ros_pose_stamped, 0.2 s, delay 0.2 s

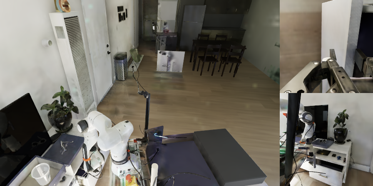R 303 -256 276, 19 -5 -98, 94 -29 20, 36. Camera -61 712 1743, -11 -85 -52, -99 13 0
pose: {position: {x: 0.3027, y: -0.2559, z: 0.2759}, orientation: {x: 0.800, y: 0.591, z: 0.061, w: 0.079}}
gripper: {position: 0.0361}

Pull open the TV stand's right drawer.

pose: {position: {x: 0.2193, y: -0.2295, z: 0.2591}, orientation: {x: 0.812, y: 0.583, z: 0.001, w: -0.001}}
gripper: {position: 0.0353}
